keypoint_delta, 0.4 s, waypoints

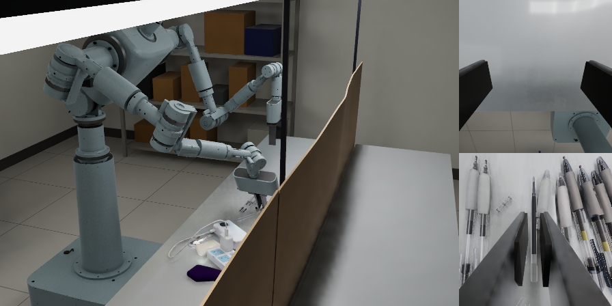R 123 845 1763, 20 87 45, 92 -1 -39, 11. L 200 717 2145, 1 100 -2, -35 -2 -94, 88. Camera 867, 0 34 94, 100 0 0

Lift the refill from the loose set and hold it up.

R500505499505499499496499503 L500500500500500500500500500
